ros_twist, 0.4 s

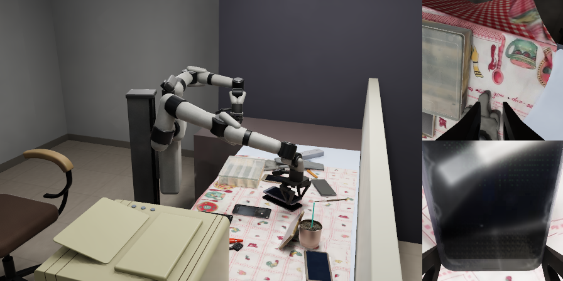R 577 -336 39, 0 0 -100, 73 69 1, 80. L 354 165 169, -2 -21 -98, 8 97 -21, 17. Base. Camera 267 -1808 829, -2 94 -34, 100 2 0

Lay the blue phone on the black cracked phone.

right_twist: {linear: {x: -0.003, y: -0.006, z: -0.022}, angular: {x: -0.02, y: 0.01, z: 0.00}}
right_gripper: {position: 0.066}
left_twist: {linear: {x: 0.000, y: 0.000, z: 0.000}, angular: {x: 0.00, y: 0.00, z: 0.00}}
left_gripper: {position: 0.018}
cmd_vel: {linear: {x: 0.000, y: 0.000}, angular: {z: 0.000}}
